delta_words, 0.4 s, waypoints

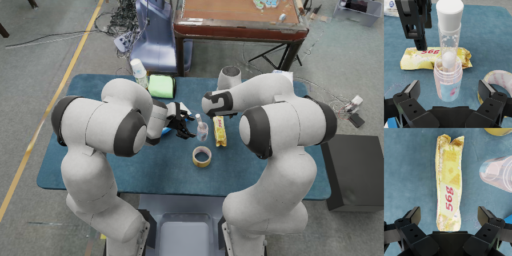R 152 1000 647, 0 100 0, -100 0 -6, 85. L 13 991 581, 80 59 6, 7 0 -100, 85. Camera 1107, 0 86 50, 100 -1 0

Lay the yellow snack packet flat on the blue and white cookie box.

R left 1 down 80 away 5 tipaway 0 L left 1 up 4 near 1 tipaway 0
